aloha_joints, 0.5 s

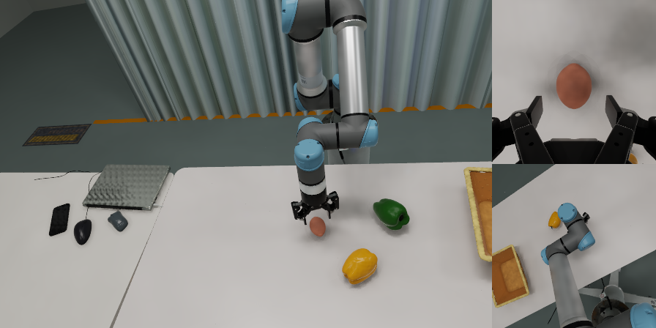R joints 123 -107 -110 -53 90 164, 525 181 72, 0 1 -100, -75 66 0, 76. Camera 1063 597 1039, -44 -56 -70, -63 75 -20
[2.141, -1.869, -1.915, -0.925, 1.579, 2.868, 0.85]

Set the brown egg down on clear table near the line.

[2.142, -1.947, -1.959, -0.809, 1.578, 2.863, 0.40]
